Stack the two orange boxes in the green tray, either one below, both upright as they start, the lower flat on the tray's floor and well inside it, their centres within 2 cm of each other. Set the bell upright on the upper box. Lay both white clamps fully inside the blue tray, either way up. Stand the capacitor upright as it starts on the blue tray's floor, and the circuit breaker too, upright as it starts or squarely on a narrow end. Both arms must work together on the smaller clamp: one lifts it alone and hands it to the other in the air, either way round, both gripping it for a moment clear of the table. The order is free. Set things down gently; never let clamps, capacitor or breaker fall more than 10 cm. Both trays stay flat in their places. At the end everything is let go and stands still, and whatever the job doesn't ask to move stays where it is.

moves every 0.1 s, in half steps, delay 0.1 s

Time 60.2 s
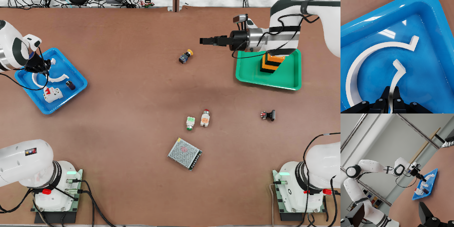C569 R526671390400500499500577564090e633597308 L338750402502600502595498531009e361604319

L494520494496504502492
L496518496
L498512500
L498504504
L496500508
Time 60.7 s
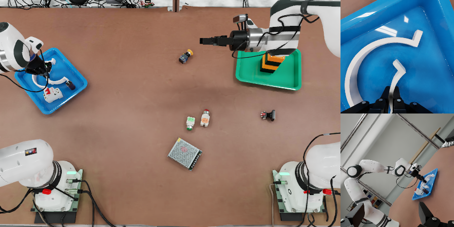C569 R526671390400500499500577564090e633597308 L338752401500600500596500529009e361605320

L496496506
L498498504
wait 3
L500504500
L500510500
L498516500
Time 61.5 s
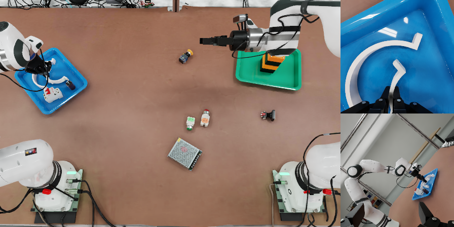C569 R526671390400500499500577564090e633597308 L337752402500600500596500529009e361605321

L498522502
L498522502
L498518502
L498512502
L498510500
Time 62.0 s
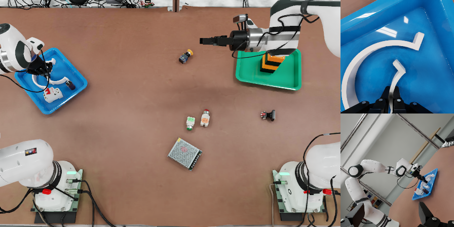C569 R526671390400500499500577564090e633597308 L337755402500600500596500529009e360606322

L498510500
L498510500
L498512500500500500530
L498512500500500500530
L500496500500500500530
L500478500498500500519
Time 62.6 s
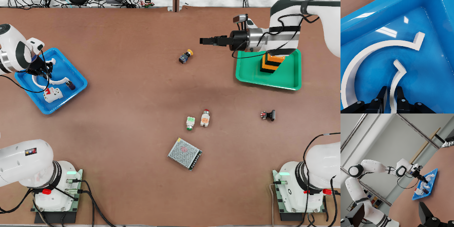C569 R526671390400500499500577564090e633597308 L337756402500600500596500529026e360606322

L500430502500500500540
L500392500500500500540
L502382492498500500540
L506386486498500500538
L510416480498502498525
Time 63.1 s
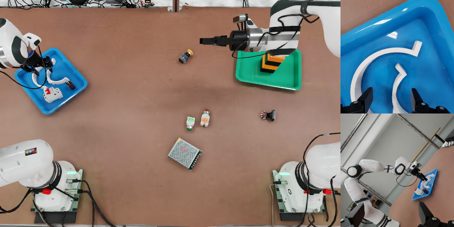C569 R526671390400500499500577564090e633597308 L336748404499600501596500529071e361605320

L512446478496502498512
L514470476
L516480476
L516480478
L514480478
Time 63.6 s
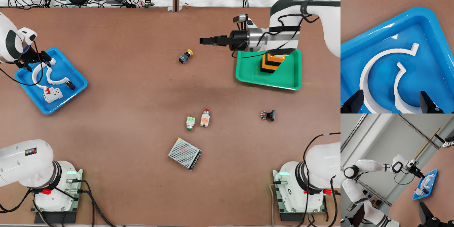C569 R526671390400500499500577564090e633597308 L335742404499600501596501529090e363601315

L514480482
L510480486
L506484490
L504492494
hold
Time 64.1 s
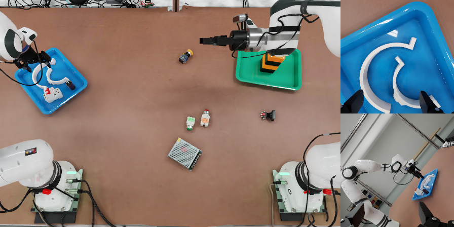C569 R526671390400500499500577564090e633597308 L337739402499600499596501528090e363600313

L502504500
L502506504
L502504506
L502504506
L500504506
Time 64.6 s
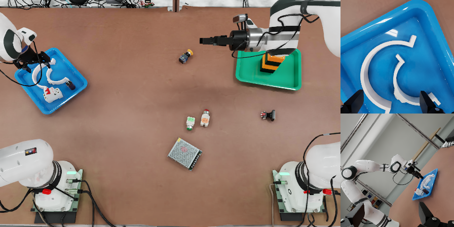C569 R526671390400500499500577564090e633597308 L337739401499600499596501528090e364599312

L500504506
L498504506
L498504506
L498504506
L498504506
L498504506
L498502506
L498502506
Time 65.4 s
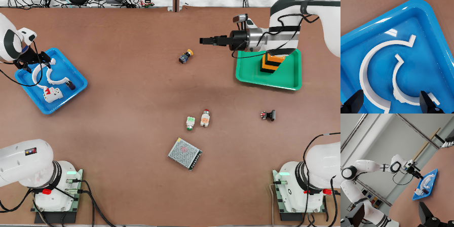C569 R526671390400500499500577564090e633597308 L337739401500600499596500528090e364599312

L498500506
L498500504
hold
hold
hold
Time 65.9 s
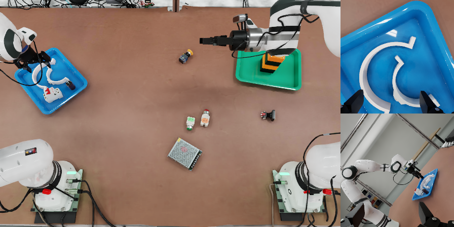C569 R526671390400500499500577564090e633597308 L337739402500600499596500528090e363600313

hold
hold
hold
hold
hold
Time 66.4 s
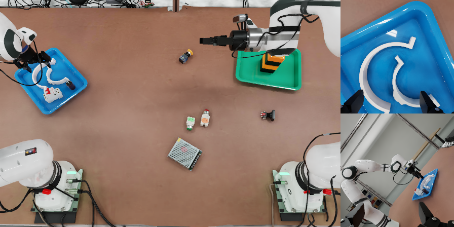C569 R526671390400500499500577564090e633597308 L337739402500600499596500528090e363600313

done
